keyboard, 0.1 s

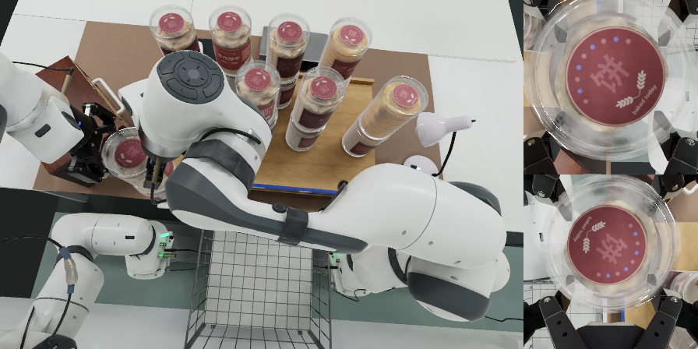R -216 546 182, -44 90 1, 8 3 100, 85. L -294 537 187, 17 99 -3, -4 -3 -100, 83. Camera 970, 4 96 27, 100 -4 0

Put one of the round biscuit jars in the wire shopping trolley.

R> d10 s9 x10 L> d10 f1 s9 x10
